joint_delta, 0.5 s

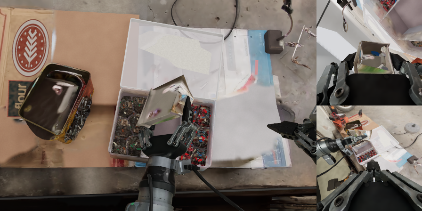R joints -26 13 -29 100 50 -20 -33, 468 -256 227, 38 56 -74, 83 -56 0, 0. L joints 52 -82 30 -75 124 37 28, 542 -81 146, 98 -18 -12, 5 74 -67, 82. Camera 292 2 849, 33 -8 -94, -1 -100 8

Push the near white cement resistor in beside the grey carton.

L487491535523699436617494
